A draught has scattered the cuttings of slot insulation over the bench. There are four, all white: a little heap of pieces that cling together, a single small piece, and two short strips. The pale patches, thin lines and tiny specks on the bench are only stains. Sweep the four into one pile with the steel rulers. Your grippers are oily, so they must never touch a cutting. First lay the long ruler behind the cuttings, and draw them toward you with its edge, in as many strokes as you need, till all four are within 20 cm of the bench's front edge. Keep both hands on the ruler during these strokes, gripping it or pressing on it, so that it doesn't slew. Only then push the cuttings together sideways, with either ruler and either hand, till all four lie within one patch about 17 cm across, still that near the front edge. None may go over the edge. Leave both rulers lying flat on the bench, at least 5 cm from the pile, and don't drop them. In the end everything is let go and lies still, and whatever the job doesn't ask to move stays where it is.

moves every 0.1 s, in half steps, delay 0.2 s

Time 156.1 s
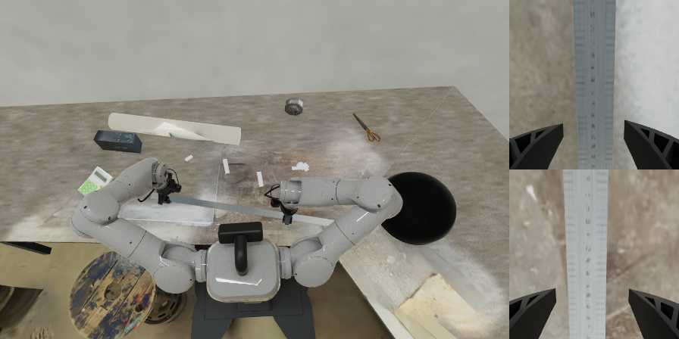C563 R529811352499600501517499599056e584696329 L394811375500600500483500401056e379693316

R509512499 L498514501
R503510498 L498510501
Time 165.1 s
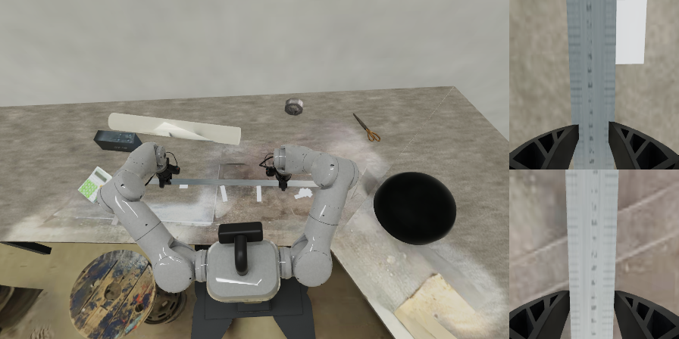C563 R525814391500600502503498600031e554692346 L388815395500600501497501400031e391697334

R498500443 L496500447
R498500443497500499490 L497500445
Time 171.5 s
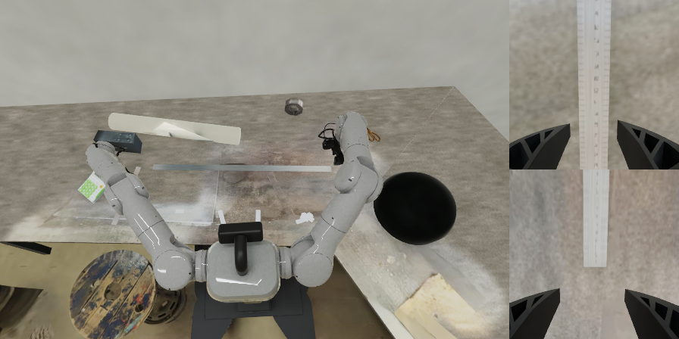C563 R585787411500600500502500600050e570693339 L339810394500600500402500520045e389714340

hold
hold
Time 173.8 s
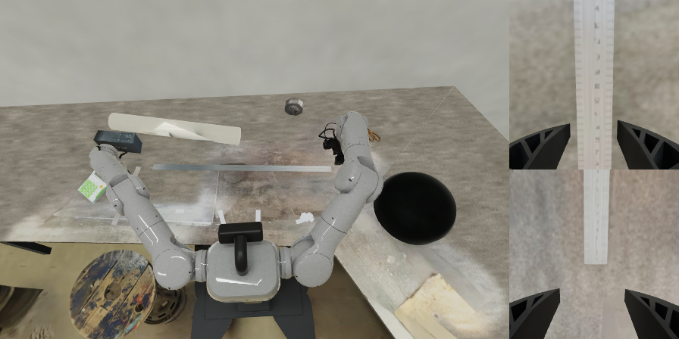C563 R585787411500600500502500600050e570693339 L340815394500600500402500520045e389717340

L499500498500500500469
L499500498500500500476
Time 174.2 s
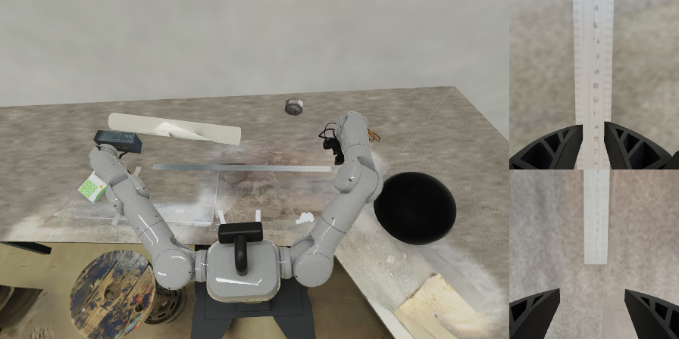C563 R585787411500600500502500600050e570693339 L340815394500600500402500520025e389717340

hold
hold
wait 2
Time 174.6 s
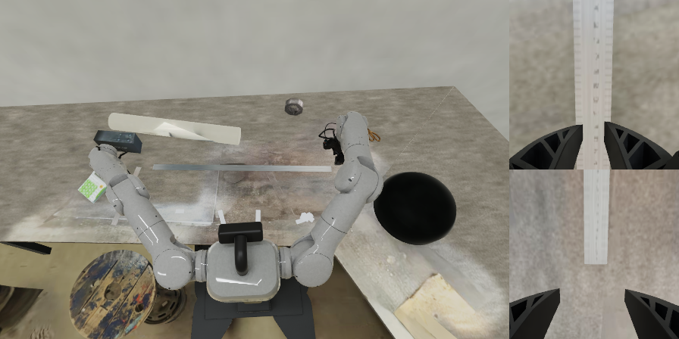C563 R585787411500600500502500600050e570693339 L340815394500600500402500520025e388717340

L503490501
L504478499
L531466496
L557460491500496500490
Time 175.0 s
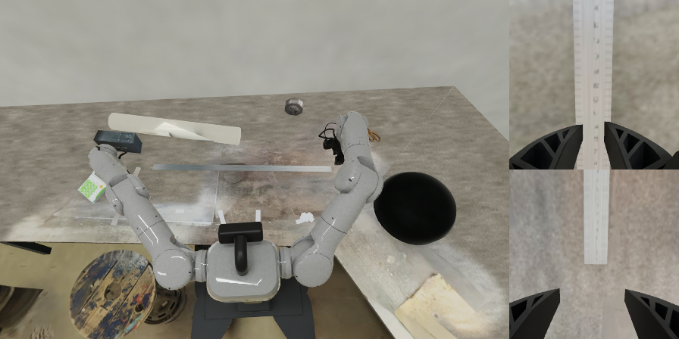C563 R586787411500600500502500600050e570693339 L340814393500600500402500520025e389715340

L595468487502494499490
L616480483503494498490
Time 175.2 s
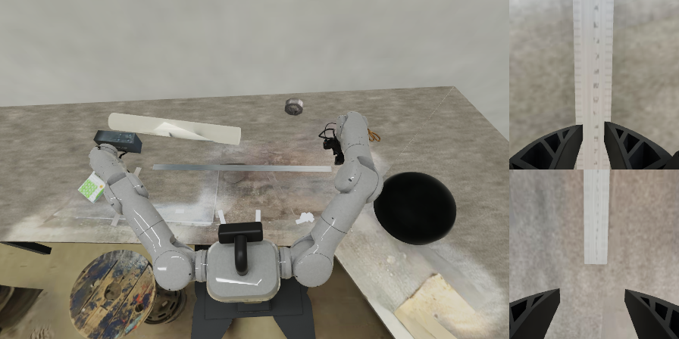C563 R586787411500600500502500600050e570693339 L343812392499600499402500519025e390710339

L633486476502494496490
L633488476502494499490
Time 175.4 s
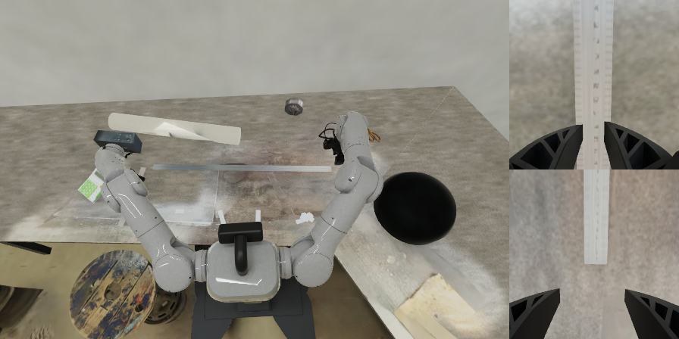C563 R586787411500600500502500600050e570693339 L355810389500600500401500515025e394698336

L632490475500494500490
L628492472500494500490
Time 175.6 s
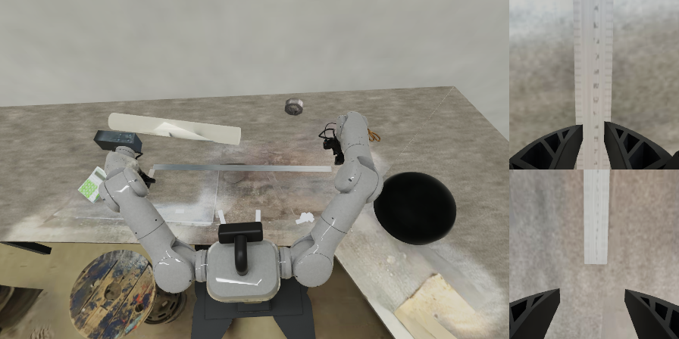C563 R586787411500600500502500600050e570693339 L368809386500600500401500512025e398691334

L605502478500496500490
L585512484500498500490
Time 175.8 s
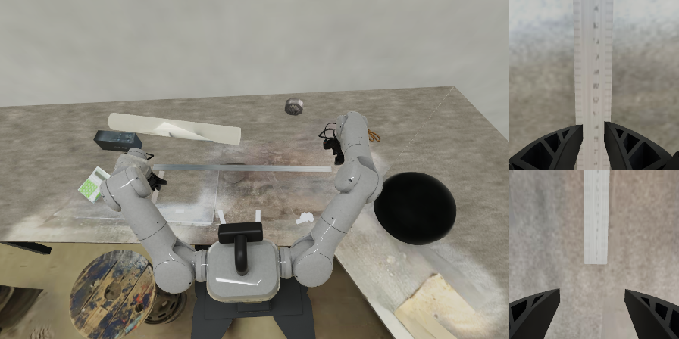C563 R586787411500600500502500600050e570693339 L381809383500600500400500509025e403685333

L548518490
L523520494
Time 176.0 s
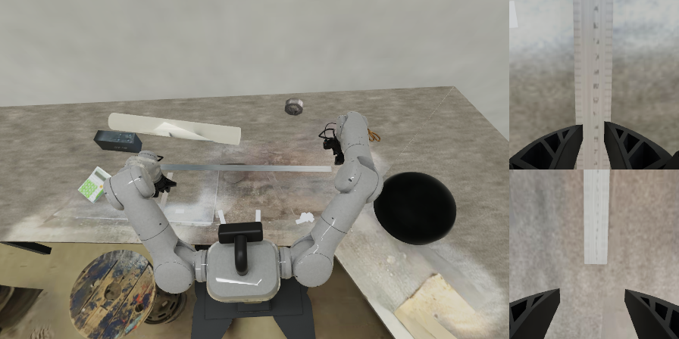C563 R586787411500600500502500600050e570693339 L390810381500600500400499507025e406683333

L506520498
L506516498
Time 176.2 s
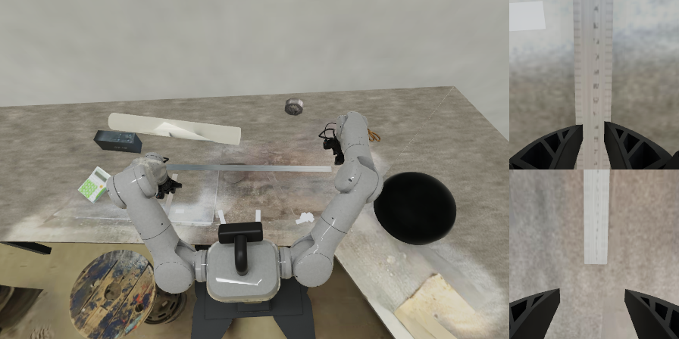C563 R586787411500600500502500600050e570693339 L392812381499600501400499508025e407683334

L504512499
L504508502
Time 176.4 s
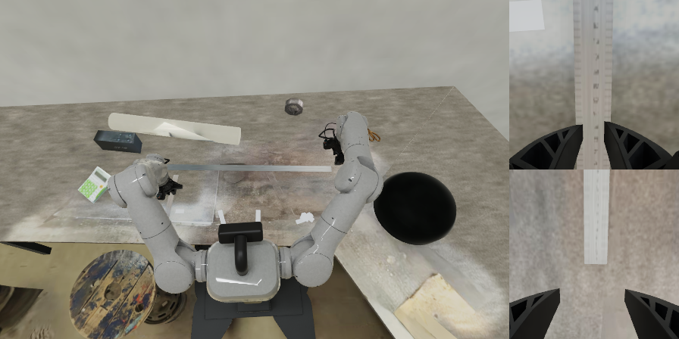C563 R586787411500600500502500600050e570693339 L392814380500600500400500508025e407684334

L502506503
L502506503
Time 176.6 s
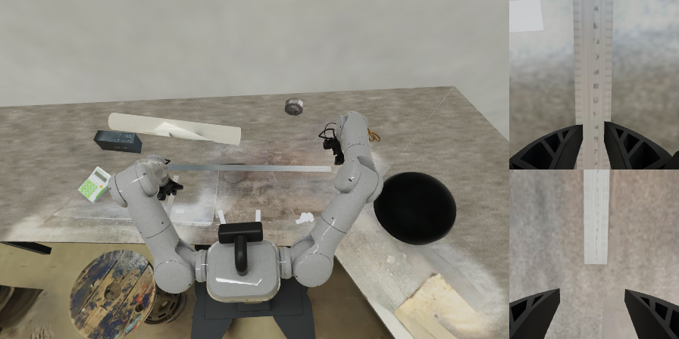C563 R586787411500600500502500600050e570693339 L392815380499600500400499508025e407685335

L503504501
L503504498
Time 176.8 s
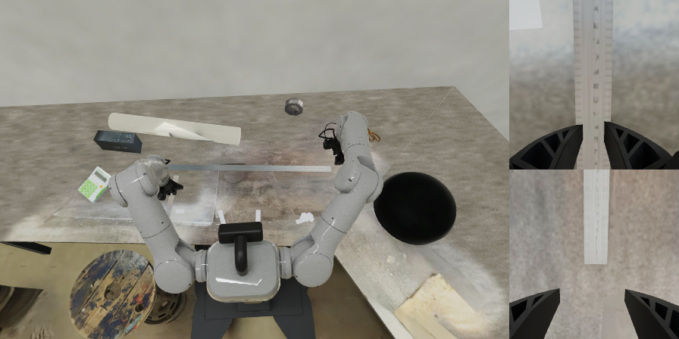C563 R586787411500600500502500600050e570693339 L392815381499600500400499508025e407685335

L503504498
L503504498
L503504498
L503504498
L503504498
L503504498
L509502499502500499490
L513500498
L528500498
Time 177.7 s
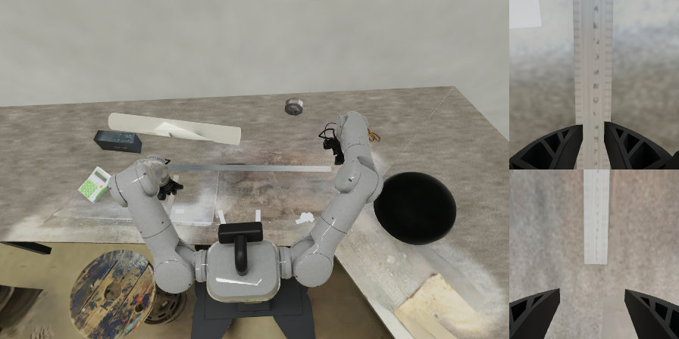C563 R586787411500600500502500600050e570693339 L392815381499600501400499508025e407685335

L538500499501500497490
L549500498
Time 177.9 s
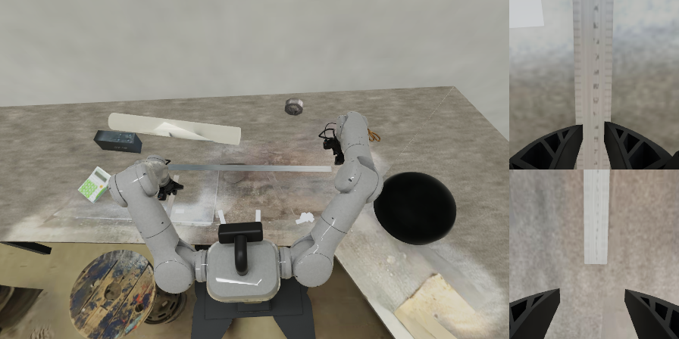C563 R586787411500600500502500600050e570693339 L394815381499600501400499507025e408684335

L555500497502500499490
L563500497
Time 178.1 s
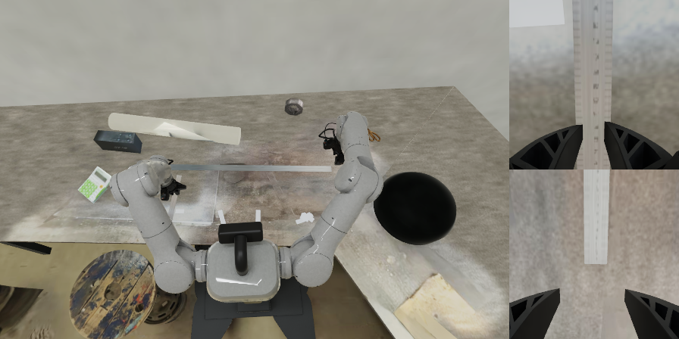C563 R586787411500600500502500600050e570693339 L398815381500600502400500507025e410684335

L563500497
L561500498
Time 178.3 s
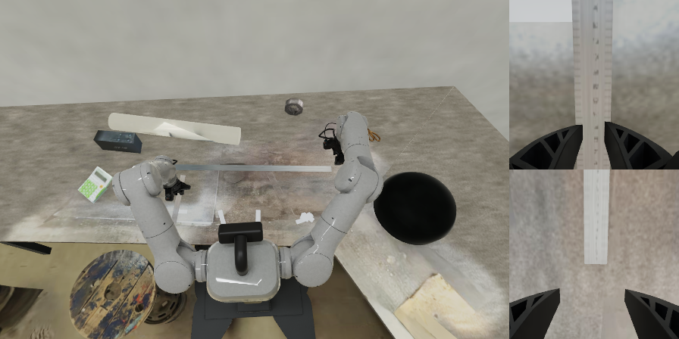C563 R586787411500600500502500600050e570693339 L404815381500600502400500507025e412683335

L560500496
L560500496500500500490
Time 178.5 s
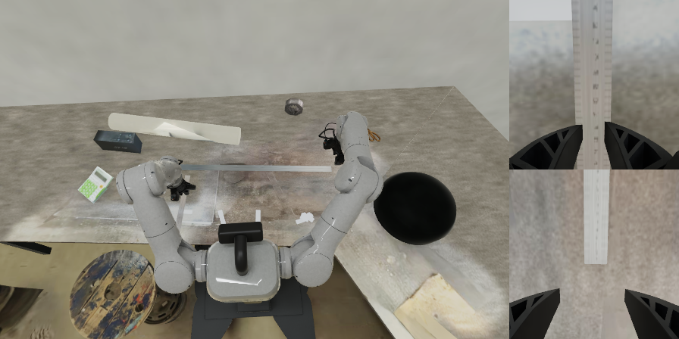C563 R586787411500600500502500600050e570693339 L408815380500600502400500507025e414682336

L561500498
L561500498
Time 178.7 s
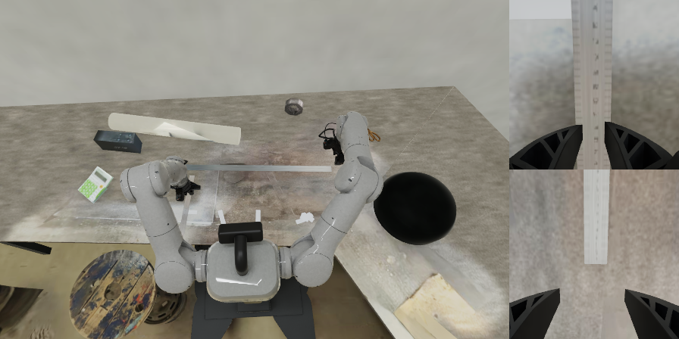C563 R586787411500600500502500600050e570693339 L414815380500600503400500506025e417681336

L560500496e520496501
L558500497e519496499
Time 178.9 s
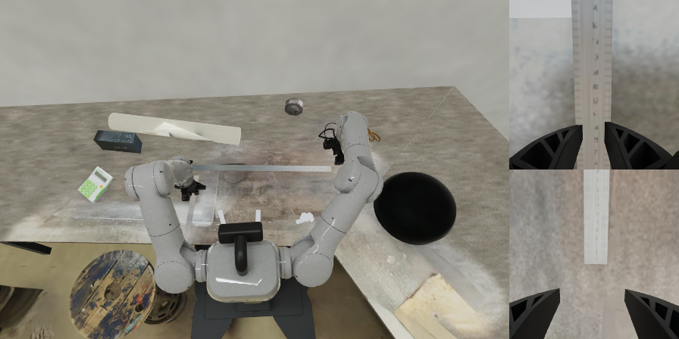C563 R586787411500600500502500600050e570693339 L420815380500600503400500506025e420681336

L561500498502500499490
L558500497
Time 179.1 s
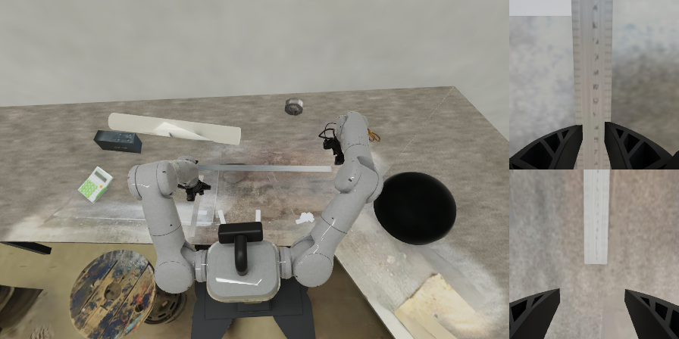C563 R586787411500600500502500600050e570693339 L425815380500600503400500506025e423681337

L559500495
L560500496
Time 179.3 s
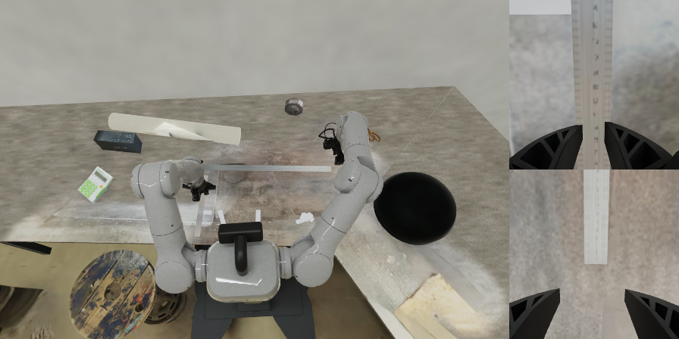C563 R586787411500600500502500600050e570693339 L431815380500600503400500505025e425681337

L558500497
L558500497
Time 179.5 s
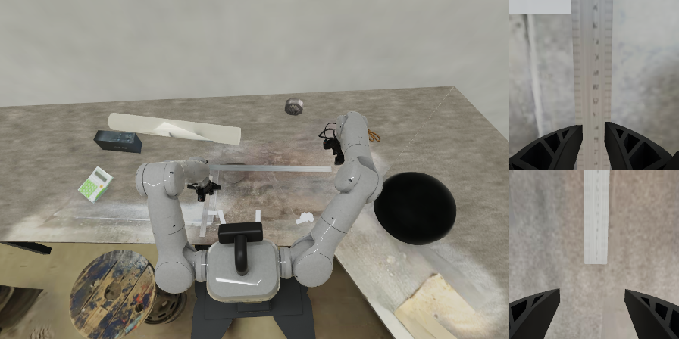C563 R586787411500600500502500600050e570693339 L438815380500600503400500505025e429680337

L559500499503500501490
L559500499
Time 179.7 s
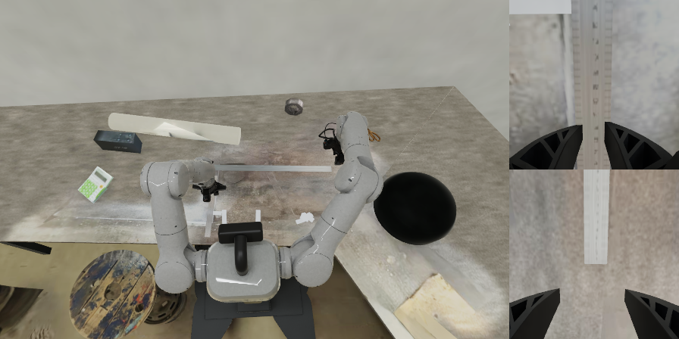C563 R586787411500600500502500600050e570693339 L444815379500600503400500505025e432680337

L558500497
L558500497
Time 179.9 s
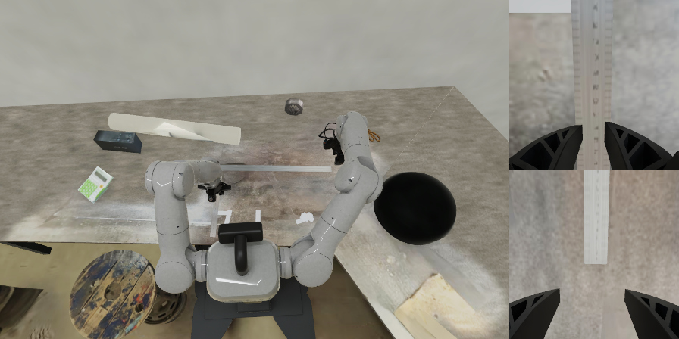C563 R586787411500600500502500600050e570693339 L448815379500600504400500505025e435681337

L558502497e521506503
L558502497e519508504
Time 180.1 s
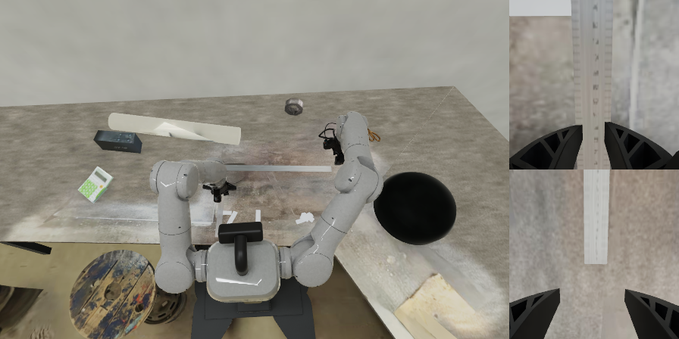C563 R586787411500600500502500600050e570693339 L454815379500600504400500505025e438681337

L561500498
L561500498
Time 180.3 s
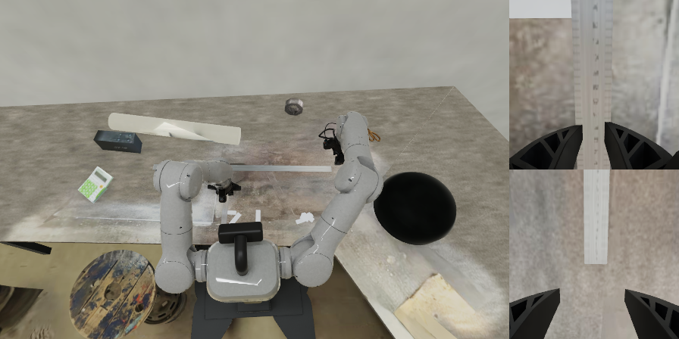C563 R586787411500600500502500600050e570693339 L461815379500600505400500505025e441682338

L560500496
L559502495502500499490e512512507
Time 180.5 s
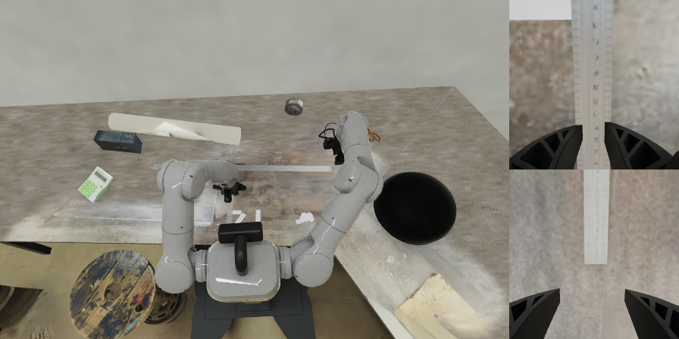C563 R586787411500600500502500600050e570693339 L467815379500600505400500504025e444682338

L558502497e505514511
L562502495
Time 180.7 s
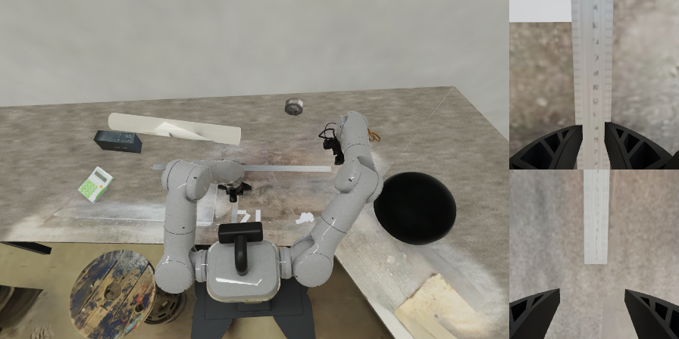C563 R586787411500600500502500600050e570693339 L472815379500600506400499504025e445683338

L562502495
L560500496
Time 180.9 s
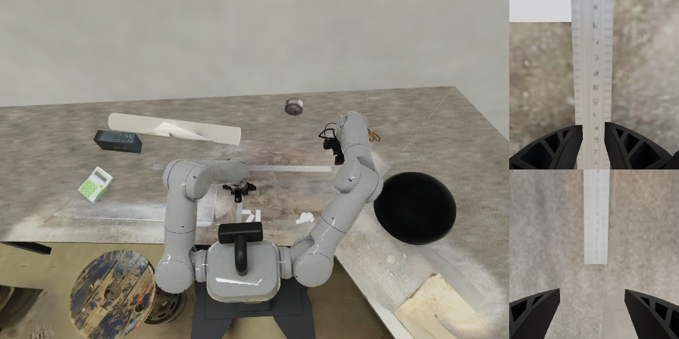C563 R586787411500600500502500600050e570693339 L478815379500600506400500504025e447685339

L560502496e506522516
L559502495e499524520
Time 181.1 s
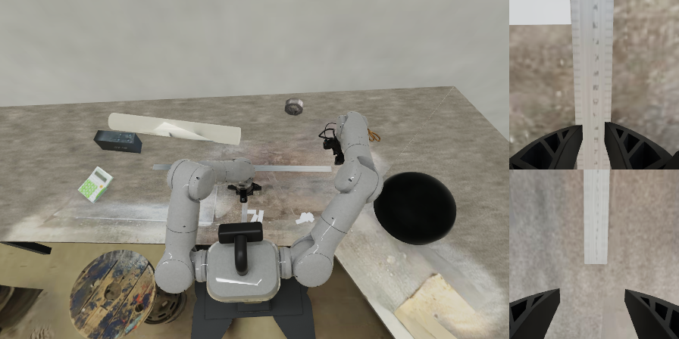C563 R586787411500600500502500600050e570693339 L483815379500600506400500504025e449686340

L562502492501500497490
L560502493
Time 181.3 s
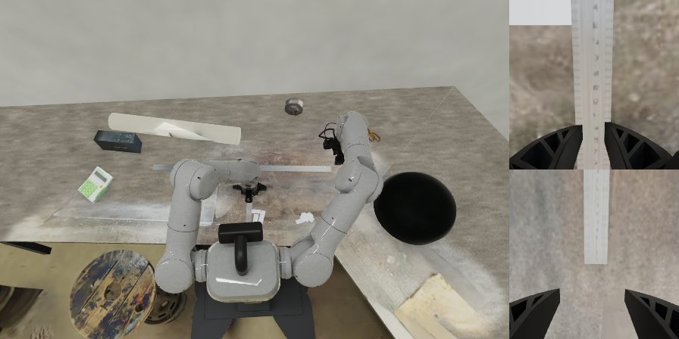C563 R586787411500600500502500600050e570693339 L487815379500600506400499504025e449688341

L560502493e513528516
L559502495e506532520
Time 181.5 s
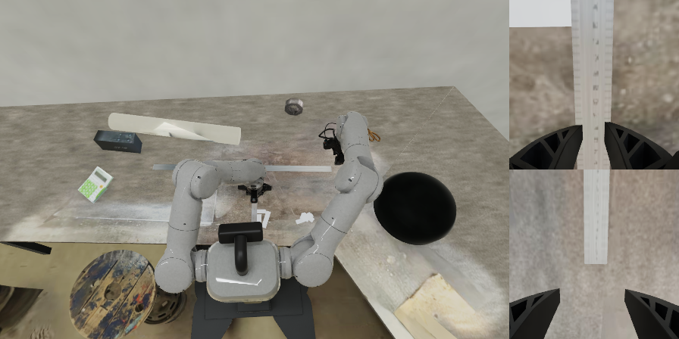C563 R586787411500600500502500600050e570693339 L493815379500600507400500504025e450690342

L560502493
L556502494500498500490
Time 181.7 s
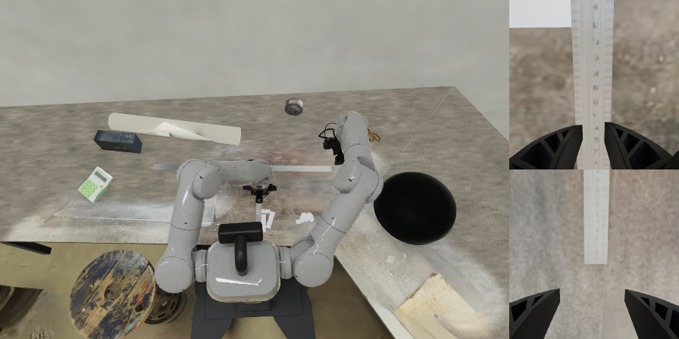C563 R586787411500600500502500600050e570693339 L499815379500600507400499504025e452692343

L553502493
L550502493e502536518
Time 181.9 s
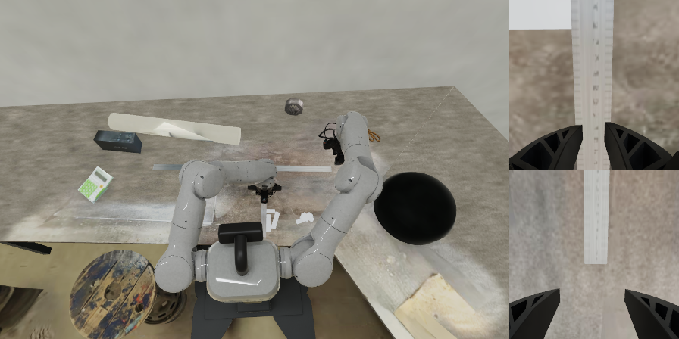C563 R586787411500600500502500600050e570693339 L504815379500600507400500503025e454695344

L546502493e494540523
L547502491
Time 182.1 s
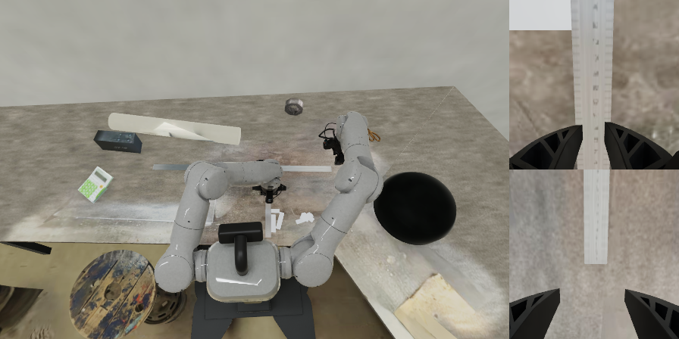C563 R586787411500600500502500600050e570693339 L509815378499600508400499503025e456697344

L542502494
L541502492
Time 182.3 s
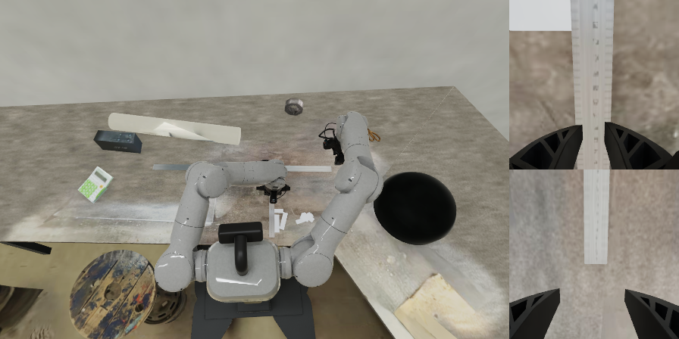C563 R586787411500600500502500600050e570693339 L514815378500600508400499503025e457701346

L539502493499500498490e505534511
L539502493e502536513
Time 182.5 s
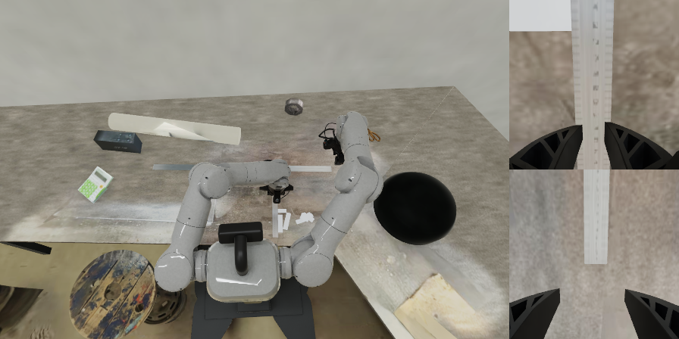C563 R586787411500600500502500600050e570693339 L517815378500600508400499502025e458704347

L539502491
L538502492
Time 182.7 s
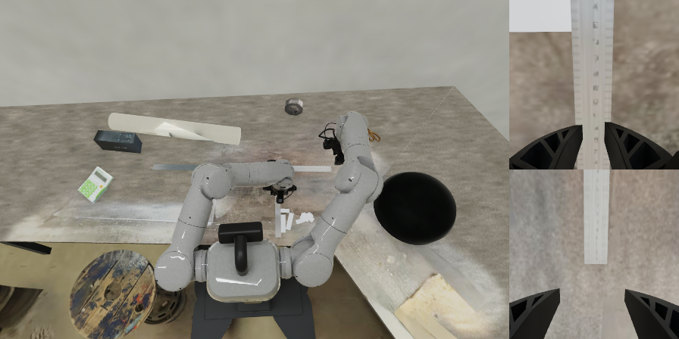C563 R586787411500600500502500600050e570693339 L520815378499600508400499503025e459706347

L538502492500500500490
L529502493e509524503
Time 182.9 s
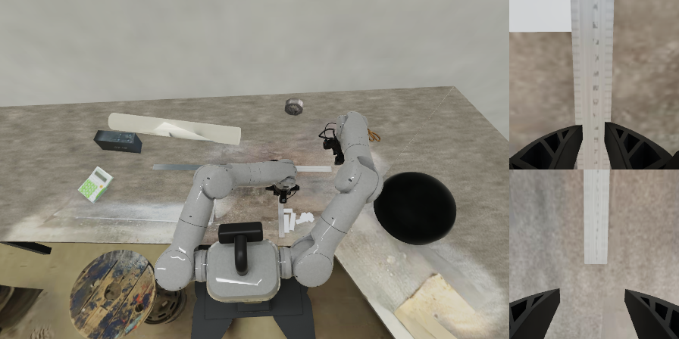C563 R586787411500600500502500600050e570693339 L523815378500600508400500502025e460708348

L523502492e502524506
L514502493
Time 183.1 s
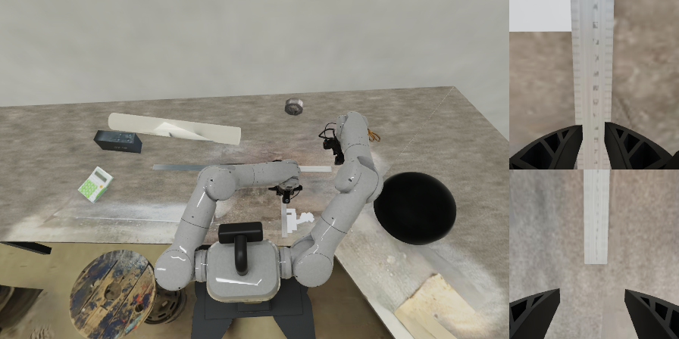C563 R586787411500600500502500600050e570693339 L526815378500600508400499502025e462710347

L506502494
L503502493
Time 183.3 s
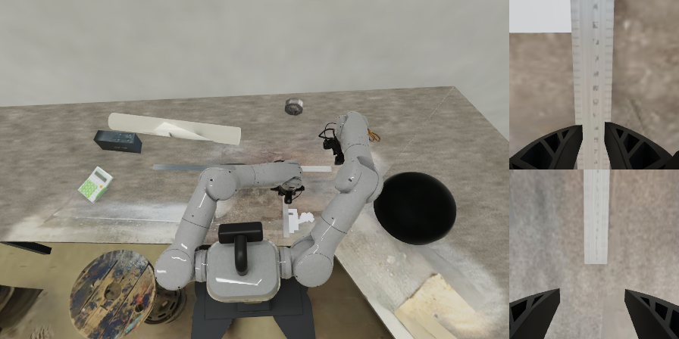C563 R586787411500600500502500600050e570693339 L528815378500600508400500502025e462712348

L503502493
L503502493
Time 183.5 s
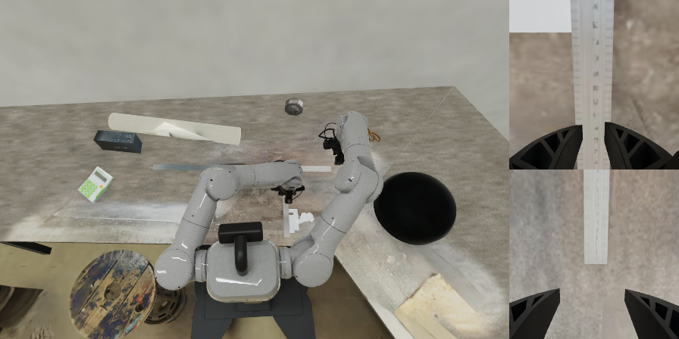C563 R586787411500600500502500600050e570693339 L528815378500600508400500502025e462712348

L503502493
L503502493
L503502493
L491498494
L482494495
L453492498
L432488502
